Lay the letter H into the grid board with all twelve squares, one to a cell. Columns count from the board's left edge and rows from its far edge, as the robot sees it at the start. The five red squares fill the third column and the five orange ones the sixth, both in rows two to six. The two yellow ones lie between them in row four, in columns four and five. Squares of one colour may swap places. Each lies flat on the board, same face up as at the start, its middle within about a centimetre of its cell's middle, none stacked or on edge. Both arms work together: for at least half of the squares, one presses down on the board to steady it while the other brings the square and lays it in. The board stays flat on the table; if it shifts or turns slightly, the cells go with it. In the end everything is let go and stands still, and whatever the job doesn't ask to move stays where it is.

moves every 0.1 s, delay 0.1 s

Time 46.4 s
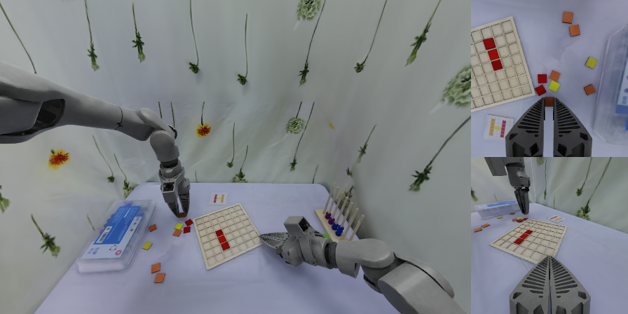C530 R526645348440556557569499573000e595598217 L450642371501600500401501483022e425505315 E500530

R501503499 L555497482501494500500
R501502499 L555498482500494500500
R501502500 L556499482500494501500
R501502500 L556500481500494501500
R501502500 L556501480500494501500
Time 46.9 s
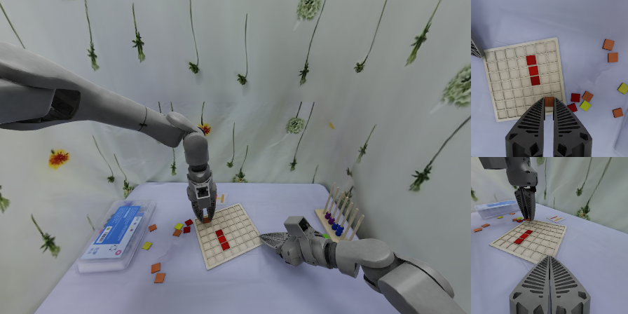C530 R526645348440556557569499573000e595598217 L478640363501600501404501472022e432501316 E500530

R501503499 L555501479500494501500
R501503499 L555502478500494501500
R501502499 L554504478499494501500
R501502500 L545507481499496501500
R501502500 L537510484500497501500
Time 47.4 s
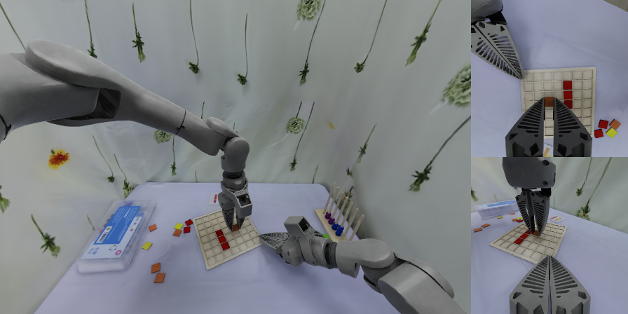C530 R526645348440556557569499573000e595598217 L505640354501600501408501462022e446502319 E500530

R501502500 L523510489
R501503499 L513509493499498500500
R501503499 L505508497
R501502499 L502507498
R501502500 L501504498e506499500
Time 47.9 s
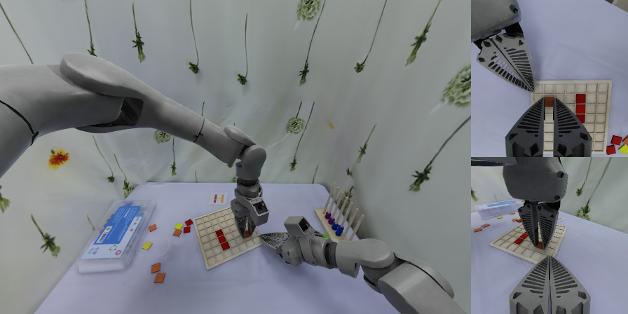C530 R526645348440556557569499573000e595598217 L514644351500600501409501459022e453505321 E500530

R501502500 L500502499e506497499
R501502500
R501503499
R501503499
R501502499
R501502500
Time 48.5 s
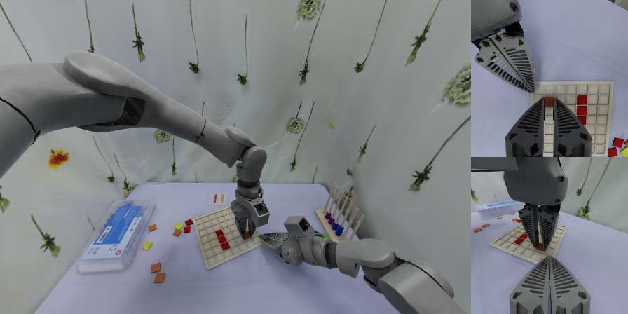C530 R526645348440556557569499573000e595598217 L514645350500600500409500459022e454505321 E500530

R501502500
R501502500
R501503499
R501503499
R501502499
R501502500
R501502500 L501501499
R501502500 L501502498
R501503499 L501502499
R501503499
R501502499 L500502499500500500510
R501502500 L499501500500500500510
